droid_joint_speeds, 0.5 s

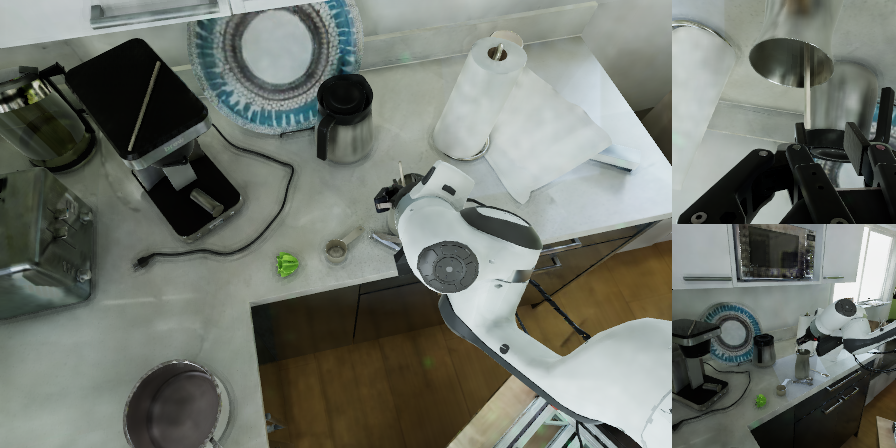R joints -19 -18 1 -140 -63 161 63, 561 -179 232, 58 -48 -65, 50 85 -18, 33. Camera 305 210 930, 35 -29 -89, -65 -76 -1

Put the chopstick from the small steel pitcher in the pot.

[0.00, 0.01, -0.04, 0.01, 0.05, 0.03, -0.09, 0.63]
